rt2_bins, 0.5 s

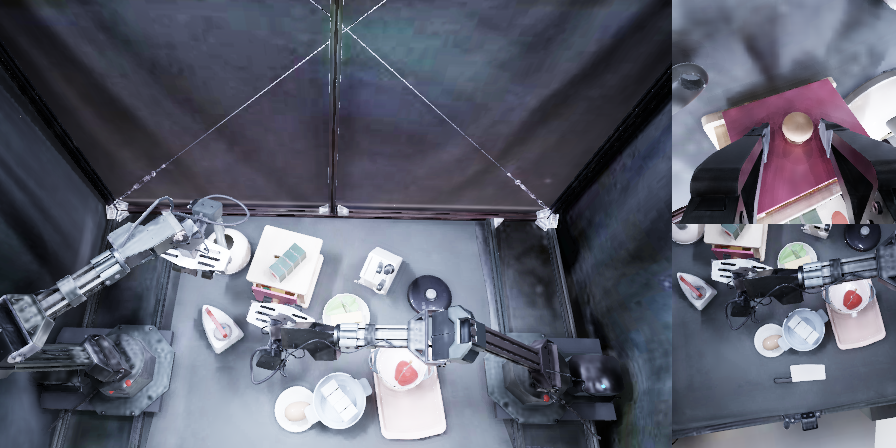R 152 130 59, 52 25 -81, 15 91 38, 38. L 166 274 222, 3 -3 -100, 26 97 -3, 28. Camera -220 1 1242, 45 -1 -89, 2 -100 2

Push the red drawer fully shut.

0 133 126 128 128 128 128 114 128 128 128 128 128 128 150
